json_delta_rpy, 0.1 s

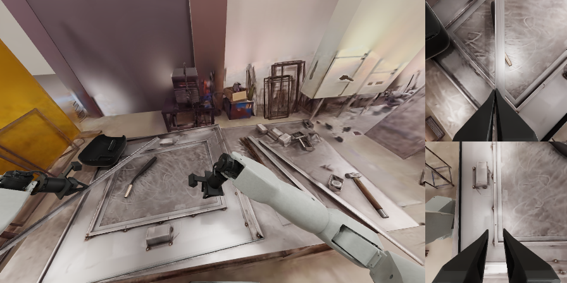R 433 103 191, -8 46 -88, 98 18 0, 28. L 471 665 177, 40 -25 -88, -52 -85 0, 2. Base. Camera 156 60 750, 74 1 -67, 1 -100 -1

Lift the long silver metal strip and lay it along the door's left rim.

{"right": {"position": {"x": 0.0, "y": -0.5, "z": -0.5}, "grip": 0.32}, "left": {"position": {"x": -0.3, "y": 15.0, "z": -0.2}, "rotation": {"roll": 0.1, "pitch": 0.0, "yaw": 2.8}, "grip": 0.00}}
